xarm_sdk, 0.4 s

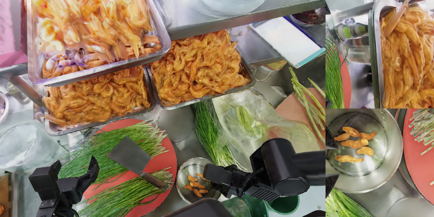R 196 -229 206, 28 13 -95, 81 -57 16, 35. L 378 218 338, 81 -15 -57, -17 -99 2, 103. Camera 145 -2 1029, 42 -13 -90, -29 -96 0
right.set_servo_cartesian([196.2, -228.5, 206.4, 170.6, -15.4, 57.5])
right.set_gripper_position(286)
left.set_servo_cartesian([378.1, 218.3, 337.7, 178.2, -55.5, -8.1])
left.set_gripper_position(850)

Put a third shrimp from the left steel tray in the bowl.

finish()
